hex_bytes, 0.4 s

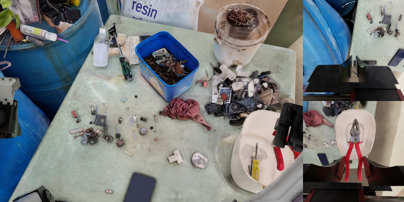R 335 560 190, 12 92 37, 95 1 -32, 60. L -389 634 259, 5 91 41, 99 0 -11, 13. Camera 815, 0 87 49, 100 0 0

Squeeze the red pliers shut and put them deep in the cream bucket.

7688239E58466B1850C7B800800800800800800D9F
